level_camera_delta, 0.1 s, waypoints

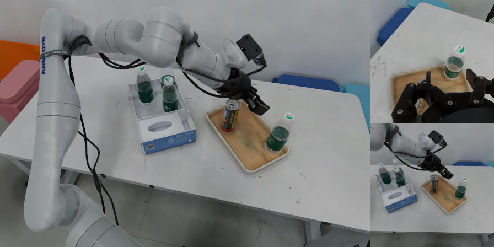R 215 519 479, 69 69 22, 31 -1 -95, 66. Camera 767, -1 80 61, 100 1 0

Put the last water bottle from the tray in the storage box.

R555516471501503500501
